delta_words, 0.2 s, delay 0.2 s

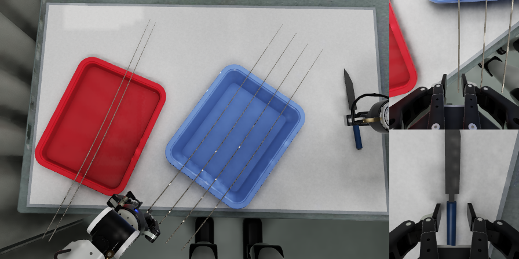R 427 820 152, -1 99 15, 100 0 10, 43. L -131 779 -81, 10 99 10, 77 -2 -63, 29. Camera 837, -1 99 15, 100 1 0

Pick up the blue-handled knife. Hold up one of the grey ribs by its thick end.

R left 1 down 2 near 1 close 24 L right 2 down 19 near 2 tipright 1 close 9
